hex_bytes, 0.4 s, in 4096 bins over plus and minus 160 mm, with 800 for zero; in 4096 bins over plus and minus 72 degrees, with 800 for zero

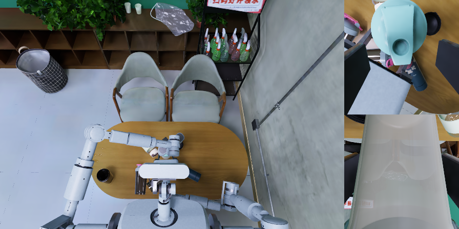R -38 1331 400, -4 51 86, -100 -1 -4, 81. L -18 1195 382, -10 98 14, 79 0 61, 70. Camera 1526, 0 89 46, 100 0 0

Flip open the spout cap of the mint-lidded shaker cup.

8008008008008008008BD80780A9377FA8077D273F
